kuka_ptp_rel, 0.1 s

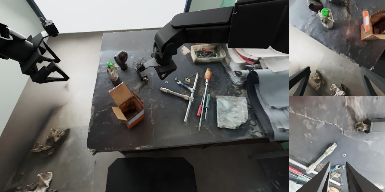R joints -79 14 106 -69 -61 47 58, 576 -41 111, 2 -1 -100, 95 33 1, 28. L joints 90 -73 -104 107 81 -20 -51, 500 299 244, 24 -34 -91, -82 -57 0, 91. Torso joints 63. Base. Camera 217 27 548, 50 1 -86, 0 -100 -2

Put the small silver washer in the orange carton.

R: PTP_REL {A1 1.59, A2 0.00, A3 -0.18, A4 4.26, A5 3.76, A6 1.17, A7 -3.48}
R: GRIP(29.2)
L: GRIP(92.0)
